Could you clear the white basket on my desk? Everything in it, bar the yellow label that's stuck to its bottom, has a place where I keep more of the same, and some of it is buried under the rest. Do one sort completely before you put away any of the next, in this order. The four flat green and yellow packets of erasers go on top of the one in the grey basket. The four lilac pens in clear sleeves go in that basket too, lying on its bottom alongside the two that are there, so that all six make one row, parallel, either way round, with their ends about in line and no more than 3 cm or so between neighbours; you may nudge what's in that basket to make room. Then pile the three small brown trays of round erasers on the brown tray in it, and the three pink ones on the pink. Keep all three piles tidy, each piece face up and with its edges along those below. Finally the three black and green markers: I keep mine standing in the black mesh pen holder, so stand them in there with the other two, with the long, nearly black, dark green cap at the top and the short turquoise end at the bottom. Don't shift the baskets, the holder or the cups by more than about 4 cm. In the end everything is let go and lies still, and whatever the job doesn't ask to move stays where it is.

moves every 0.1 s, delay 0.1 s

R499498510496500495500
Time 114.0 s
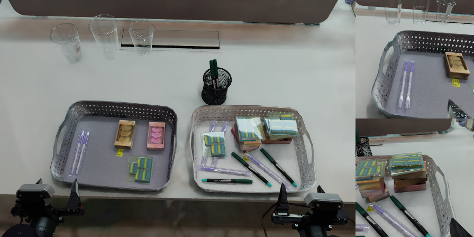C561 R575684305503520598600507496087 L424687309503524597600494498088

R499497519493499489500
R500487531489498478500
R500482537484496469500
R500484538477491463500
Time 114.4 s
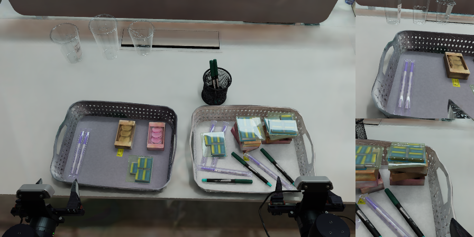C561 R574685313505536593599488500087 L424687309503524597600494498088

R501490534471489461500
R500497528465484462500
R501500524461481463500
R501501522459477467500
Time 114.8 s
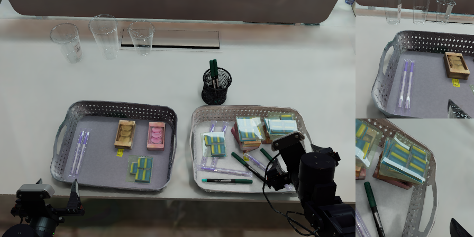C561 R573679328514564576582449527087 L424687309503524597600494498088

R501502520458474470500
R500501520458471475500
R500499521457469478500
R500497522460469484500
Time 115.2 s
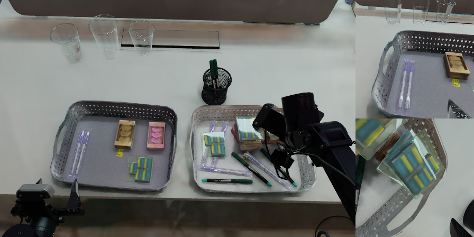C561 R572678341522588543545452575087 L424687309503524597600494498088

R501497522463471488500
R501497516473478493500
R501498509480484496500
R501497501488491499500
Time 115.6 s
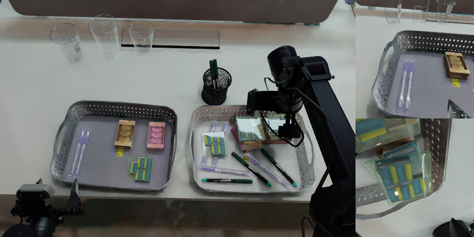C561 R571676353527595516512480597087 L424687309503524597600494498088

R501499495494496500500
R501500493497499500500
R500499495
R501498496
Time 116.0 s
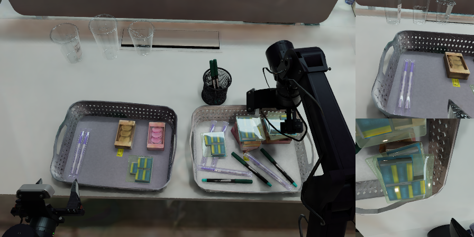C561 R571677354527596511506487599087 L424687309503524597600494498088

R501497496
R500497497
R500498497
hold
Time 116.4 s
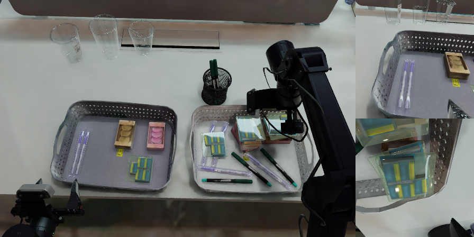C561 R571676353527596510506487599087 L424687309503524597600494498088

hold
hold
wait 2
R503511504497499500500
R506521507494497500500
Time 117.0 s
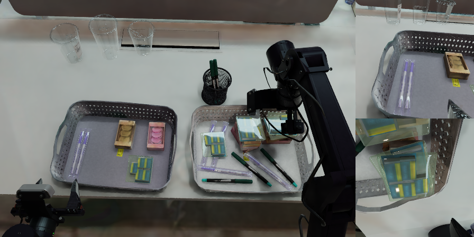C561 R571676353527596510506488599087 L424687309503524597600494498088

R508534509491496499500
R507540509489496498500
R504533507494497499500
R501525503497498499500
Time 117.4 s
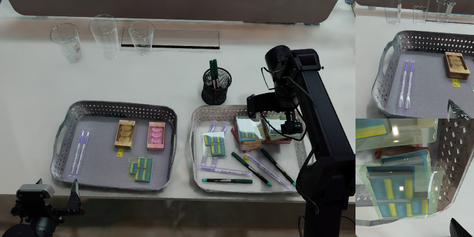C561 R574688356528596501503499600087 L424687309503524597600494498088

R500514503
R500508503
R500505502
R500501502
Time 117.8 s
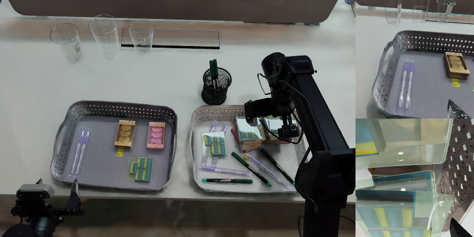C561 R574694356528596499501501600087 L424687309503524597600494498088

R500499502501500500494
R500499501501500500494
R500499501501500500487
R500499501501500500487
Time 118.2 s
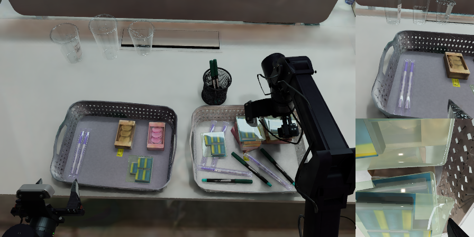C561 R574694356528596499501501600080 L424687309503524597600494498088

R500500501501500500487
R500500501500500500487
R500500500500500500487
R500500500500500500487
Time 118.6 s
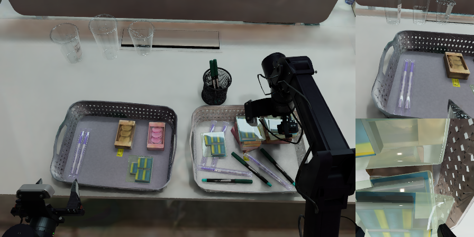C561 R574694356528596500501499600064 L424687309503524597600494498088

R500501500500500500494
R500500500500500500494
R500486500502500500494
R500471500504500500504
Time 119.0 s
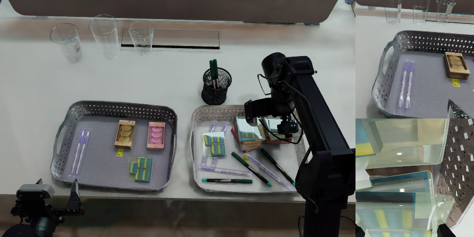C561 R574694356528596500501499600064 L424687309503524597600494498088

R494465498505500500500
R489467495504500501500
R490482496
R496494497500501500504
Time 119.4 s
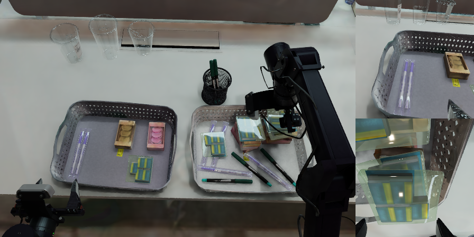C561 R572682356527596506500494600060 L424687309503524597600494498088

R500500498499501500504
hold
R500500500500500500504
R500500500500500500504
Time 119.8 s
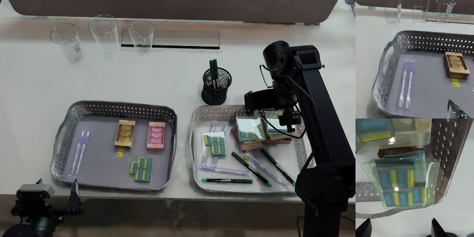C561 R571681356527596506500494600052 L424687309503524597600494498088

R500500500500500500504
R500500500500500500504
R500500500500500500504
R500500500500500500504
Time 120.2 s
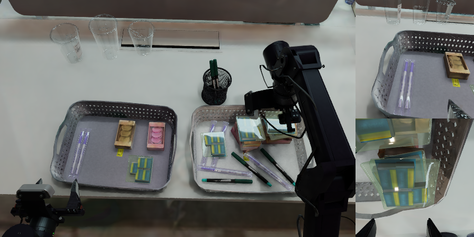C561 R571681356527596506500494600044 L424687309503524597600494498088

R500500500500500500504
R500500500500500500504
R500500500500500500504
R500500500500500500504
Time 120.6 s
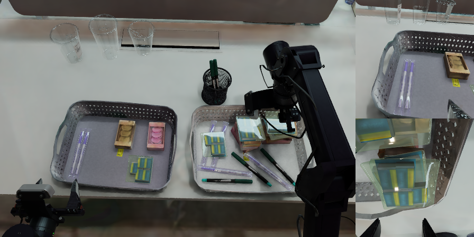C561 R571681356527596506500494600035 L424687309503524597600494498088

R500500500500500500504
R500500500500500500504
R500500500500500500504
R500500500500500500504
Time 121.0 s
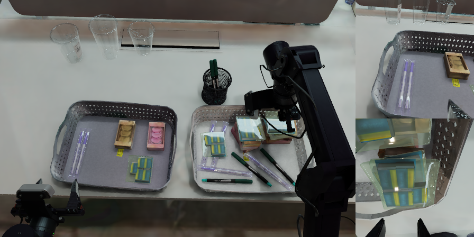C561 R571681356527596506500494600027 L424687309503524597600494498088

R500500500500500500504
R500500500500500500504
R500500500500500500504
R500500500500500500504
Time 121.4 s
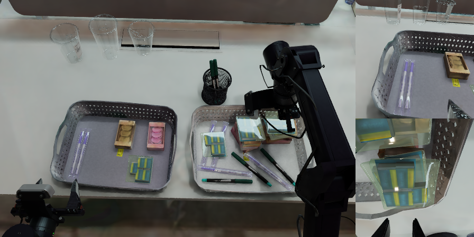C561 R571681356527596506500494600019 L424687309503524597600494498088

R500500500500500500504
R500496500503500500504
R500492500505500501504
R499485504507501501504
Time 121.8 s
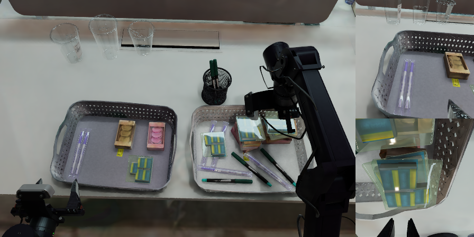C561 R571681355527596506500493600011 L424687309503524597600494498088

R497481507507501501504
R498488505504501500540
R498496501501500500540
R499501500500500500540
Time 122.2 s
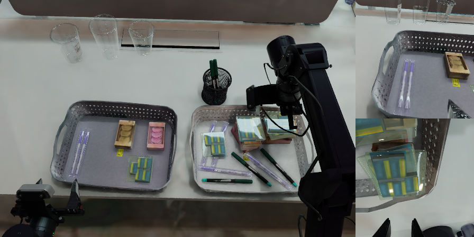C561 R571675357526596513501486599028 L424687309503524597600494498088

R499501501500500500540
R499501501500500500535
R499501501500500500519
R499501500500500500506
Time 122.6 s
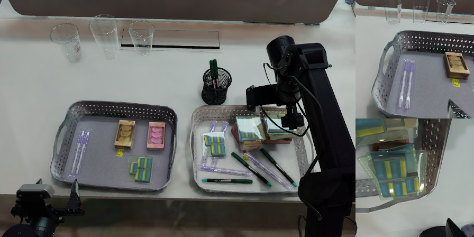C561 R571676357526596513501486599082 L424687309503524597600494498088

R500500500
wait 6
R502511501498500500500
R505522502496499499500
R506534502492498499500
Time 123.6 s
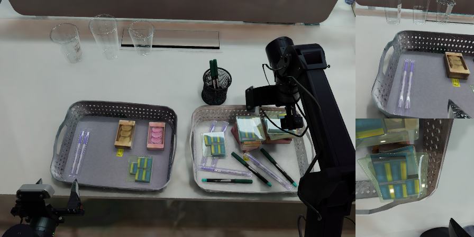C561 R571678357526596512501488599085 L424687309503524597600494498088

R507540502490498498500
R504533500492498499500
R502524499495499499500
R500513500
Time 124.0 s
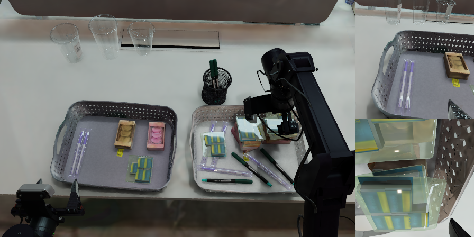C561 R573691357528596502500498600085 L424687309503524597600494498088

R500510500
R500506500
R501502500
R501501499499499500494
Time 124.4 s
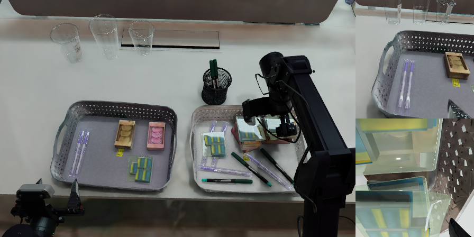C561 R573694357528596501500499600085 L424687309503524597600494498088

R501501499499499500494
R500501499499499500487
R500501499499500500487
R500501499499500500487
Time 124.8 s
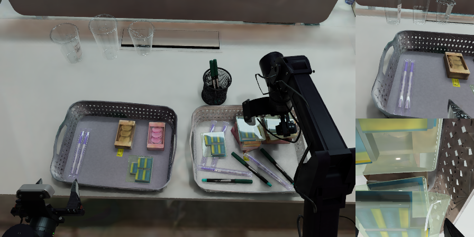C561 R573694357528596501500499600073 L424687309503524597600494498088

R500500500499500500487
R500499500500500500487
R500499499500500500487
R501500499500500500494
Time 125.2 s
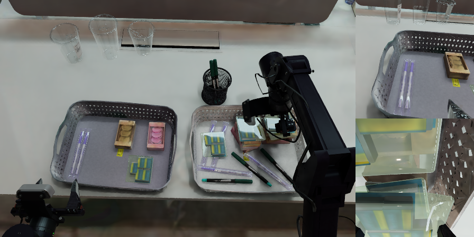C561 R573694358528596501500499600064 L424687309503524597600494498088

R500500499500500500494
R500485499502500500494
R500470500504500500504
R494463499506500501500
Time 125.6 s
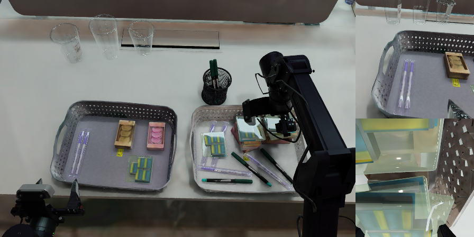C561 R573692357528596501500499600064 L424687309503524597600494498088

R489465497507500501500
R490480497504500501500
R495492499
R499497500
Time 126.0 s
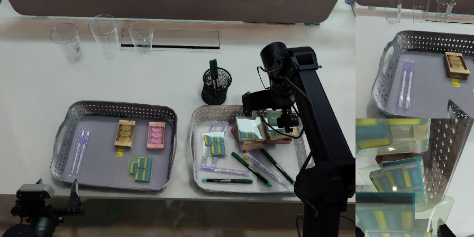C561 R570682356527596507498493600064 L424687309503524597600494498088

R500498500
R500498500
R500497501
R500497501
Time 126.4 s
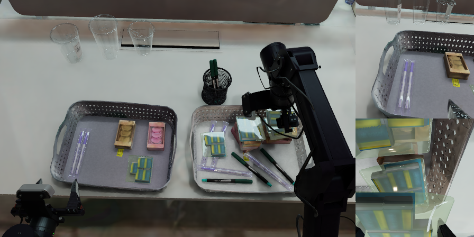C561 R570682356527596507499493600064 L424687309503524597600494498088

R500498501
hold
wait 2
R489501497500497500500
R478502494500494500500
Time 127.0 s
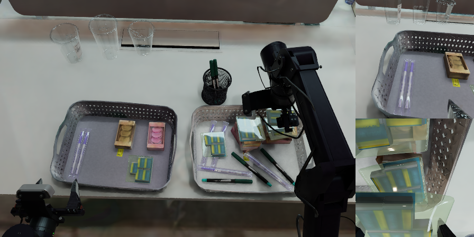C561 R570682356526596507499493600064 L424687309503524597600494498088

R459504489499486501500
R448506486498480501500
R442507484498474501500
R441507484497470502500
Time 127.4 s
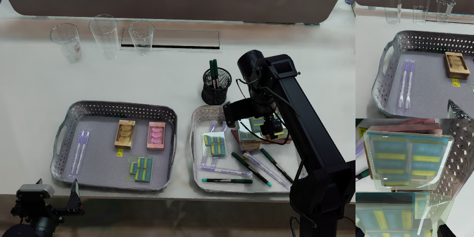C561 R554683351524596511481494598064 L424687309503524597600494498088

R442506485498467501500
R444507485498465501500
R445507485499463500500
R445507485499463500500
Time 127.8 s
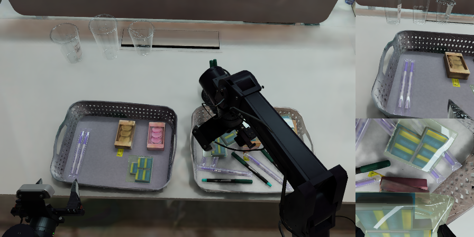C561 R533686344517597517443496582064 L424687309503524597600494498088

R444506484500463499500
R443507484500463498500
R442509484500465497500
R441511484501466497500
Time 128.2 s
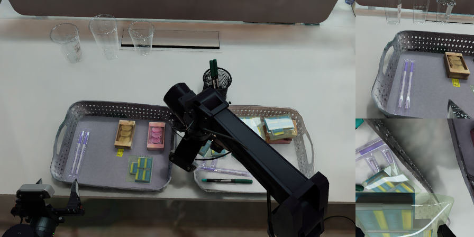C561 R511687338509597523412496548064 L424687309503524597600494498088

R444511484501471497500
R446511485502475497500
R460513489501483497500
R472514492501489497500
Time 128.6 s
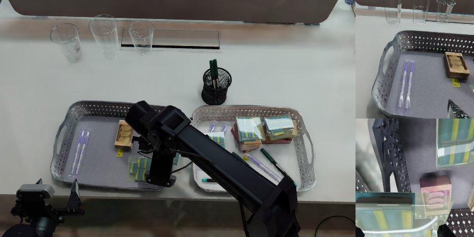C561 R490691331502596526401498515064 L424687309503524597600494498088

R488510497500495498500
R497505501
R500502502
R501503501
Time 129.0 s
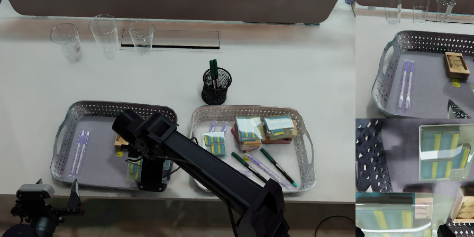C561 R485693330501596527400498509064 L424687309503524597600494498088

R501504500
R501504500
R501503500
R501502500
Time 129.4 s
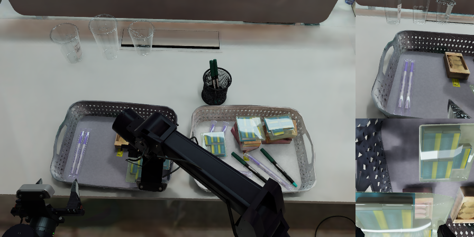C561 R485693330501596527400499508064 L424687309503524597600494498088

hold
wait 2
R491504497501499500500
R481508494
R468515490502498502500
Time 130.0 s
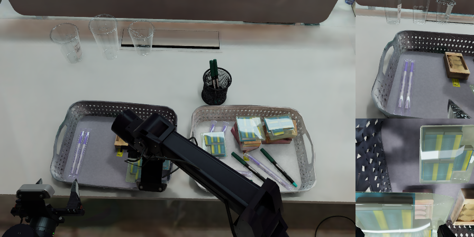C561 R483695329502596527400500507064 L424687309503524597600494498088

R462519487502498503500
R470522492501499503500
R481524496
R492520500500501500500
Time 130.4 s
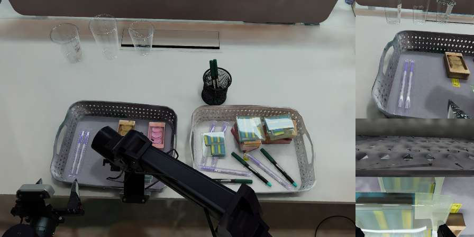C561 R472703325500596528400499503064 L424687309503524597600494498088

R496516501499501499500
R498511501
R499506500
R499502501
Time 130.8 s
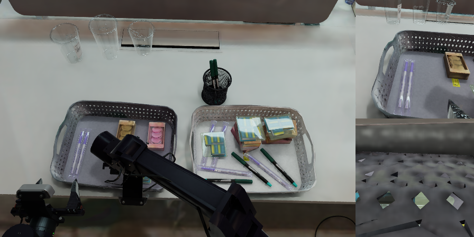C561 R471709325502596527400501503064 L424687309503524597600494498088

R498499501
R498497501500501502514
R498497501500501501512
R498498500500501501507
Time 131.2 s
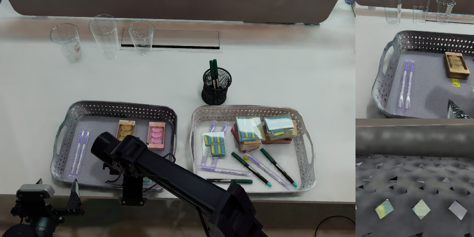C561 R471710325502596527400501503071 L424687309503524597600494498088

hold
hold
hold
hold
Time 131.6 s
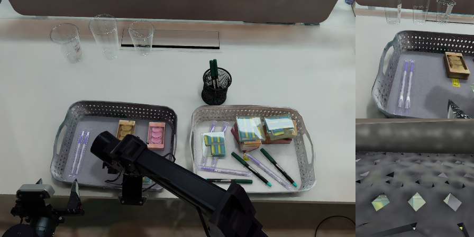C561 R471710325501596527400500504075 L424687309503524597600494498088

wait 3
R500486500501499501500
R500472500502499502500
R510456503503499503500
R520448505504499504500
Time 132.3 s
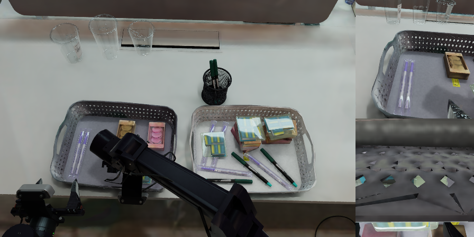C561 R471704325500596528400499504075 L424687309503524597600494498088

R544458510503498502500
R562471516503498499500
R571480520504498498500
R572483521505496499500
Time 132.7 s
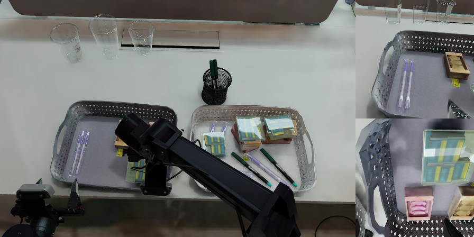C561 R490690328499595530400498504075 L424687309503524597600494498088

R572484520505495500500
R572485521506495500500
R572486520506495500500
R572486519505495500500
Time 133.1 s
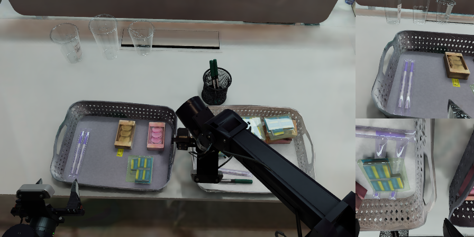C561 R520685335500594535400499502075 L424687309503524597600494498088

R569487518504495500500
R565488517504495500500
R549491513502495499500
R534492510502496500500
